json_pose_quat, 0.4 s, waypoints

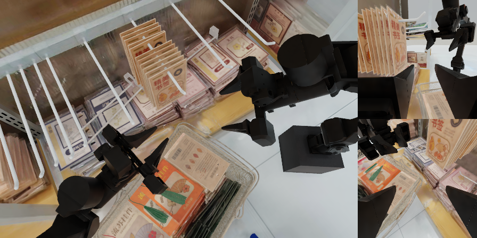R 186 -166 251, 39 66 -65, 86 -52 -1, 86. L 213 -6 227, 24 -96 11, -97 -24 1, 35. Camera 55 29 680, 35 -19 -92, -50 -87 -1
{"right": {"position": [0.186, -0.166, 0.251], "rotation": [0.210, -0.791, -0.445, -0.364], "gripper": 0.086}, "left": {"position": [0.213, -0.006, 0.227], "rotation": [0.461, 0.528, -0.408, 0.585], "gripper": 0.035}}

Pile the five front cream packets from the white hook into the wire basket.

{"right": {"position": [0.186, -0.166, 0.252], "rotation": [0.210, -0.791, -0.444, -0.364]}, "left": {"position": [0.276, -0.021, 0.214], "rotation": [0.460, 0.527, -0.412, 0.584], "gripper": 0.036}}
